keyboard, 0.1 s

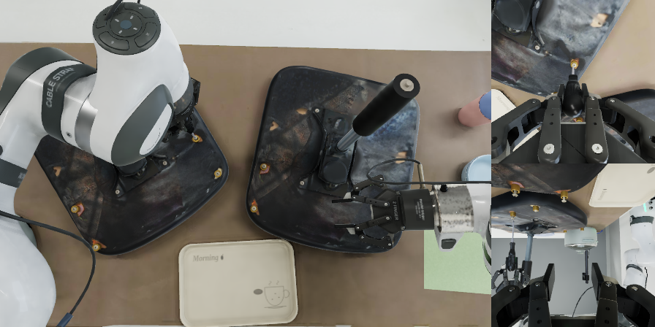R 196 636 -3, -91 42 -6, 6 -1 -100, 45. L -119 646 189, 0 100 -1, 47 1 88, 26. Camera 874, 1 99 15, 100 -1 0

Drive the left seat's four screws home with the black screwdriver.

R> x1 L> x26
